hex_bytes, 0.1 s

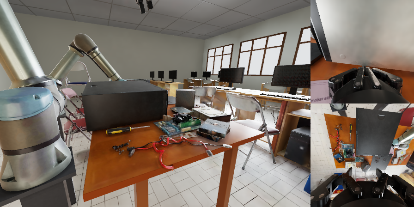R -40 -289 666, 24 92 30, -45 -17 88, 82. L -219 251 1040, 34 50 -80, -88 -12 -46, 0. Camera 271, 0 24 97, 100 0 0

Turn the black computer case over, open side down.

8008008008008008000FC7E37FF7D0800800800FE7
